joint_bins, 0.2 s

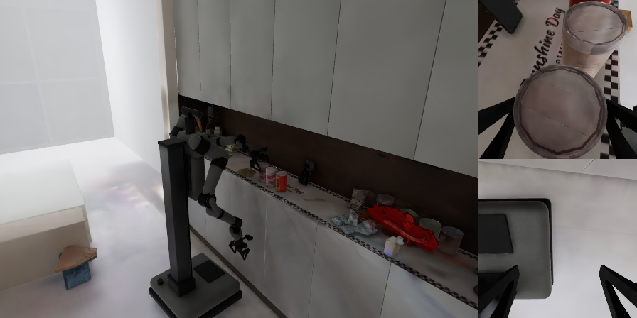R joints 37 21 4 -90 3 45 -7, 180 -271 -429, 8 0 -100, 0 -100 0, 89. L joints -44 13 -57 -106 32 49 -24, 450 -212 86, 7 -76 -64, -100 -9 0, 89. Torso joints 626. Base. Camera -948 -1527 849, 63 70 -34, 75 -67 0

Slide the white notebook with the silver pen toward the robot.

128 128 128 128 128 128 128 253 128 129 128 125 129 129 128 254 128 128 128 128
